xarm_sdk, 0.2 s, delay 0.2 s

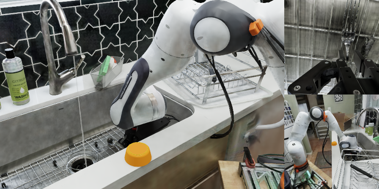R 480 -306 43, 7 -6 -100, 62 78 0, 24. Camera 353 520 733, 9 -88 -46, -99 -11 0
arm.set_servo_cartesian([480.0, -306.0, 43.2, -180.0, 5.2, 141.5])
arm.set_gripper_position(233)

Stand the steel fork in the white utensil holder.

arm.set_servo_cartesian([487.6, -312.9, 32.2, -179.8, 5.2, 141.5])
